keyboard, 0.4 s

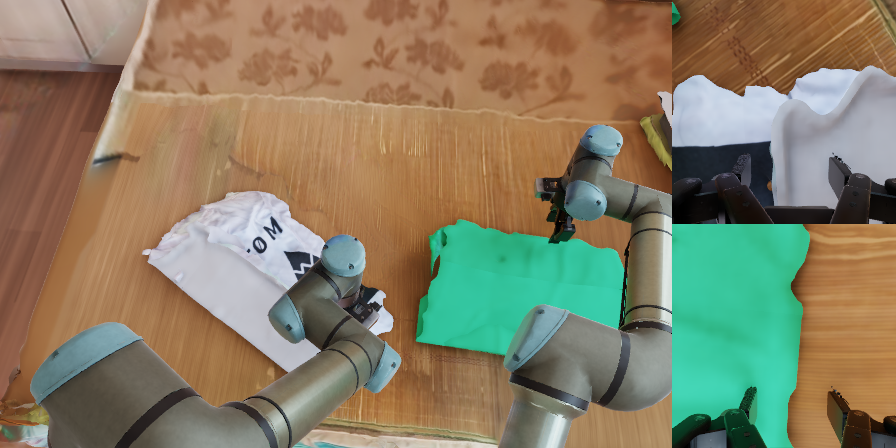R 531 1210 688, -1 100 -9, 11 9 99, 60. L -1 1166 426, -4 100 -4, -66 -6 -75, 67. Camera 1257, 0 86 50, 100 0 0

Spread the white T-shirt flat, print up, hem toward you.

R> a4 r2 w2 x1 L> d1 r1 w1 k1 j1 z3
